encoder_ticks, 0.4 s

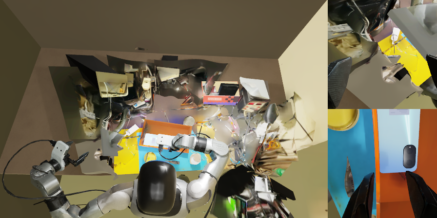R joints -76 -44 65 -23 68 74 8, 239 -33 80, 11 28 -95, 99 -13 8, 35. L joints 56 69 90 -4 -47 43 -83, 160 348 261, 70 -42 -58, -48 -88 5, 82. Camera -12 -14 1113, 40 2 -92, 5 -100 0
1178,1547,2789,1789,2822,2890,2137,35,2684,2832,3071,2007,1513,2540,1106,82

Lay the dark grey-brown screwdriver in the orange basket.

1225,1503,2751,1698,2915,2929,2059,35,2684,2832,3071,2007,1513,2540,1106,82
